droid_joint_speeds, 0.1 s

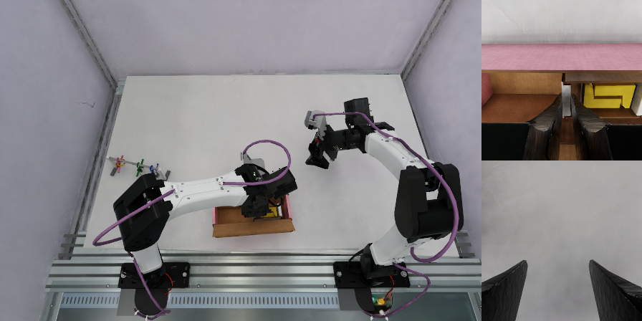R joints 7 93 61 -28 -45 -51, 344 -161 100, 26 74 -62, 94 -34 0, 65. L joints -65 101 73 -55 -21 -68, 168 18 67, 37 4 -93, 8 -100 -1, 8. Camera -167 21 946, 50 4 -87, 0 -100 -4

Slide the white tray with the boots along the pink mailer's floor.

[0.00, 0.00, 0.00, 0.00, 0.00, 0.00, 0.23, 0.01, 0.03, -0.08, 0.12, 0.00, 0.02, 1.00]
